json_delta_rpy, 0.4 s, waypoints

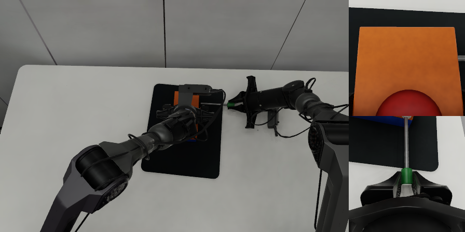R 475 -174 32, 25 62 -74, 96 -6 27, 15. L 433 -19 71, 58 -5 -81, -5 -100 3, 84. Camera -11 13 952, 44 0 -90, 1 -100 0

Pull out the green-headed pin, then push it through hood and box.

{"right": {"position": {"x": 0.0, "y": 0.0, "z": -0.1}, "rotation": {"roll": -0.2, "pitch": -0.1, "yaw": -0.1}, "grip": 0.03}, "left": {"position": {"x": -0.8, "y": 1.0, "z": -1.9}, "rotation": {"roll": 0.0, "pitch": -0.1, "yaw": 0.0}, "grip": 0.62}}
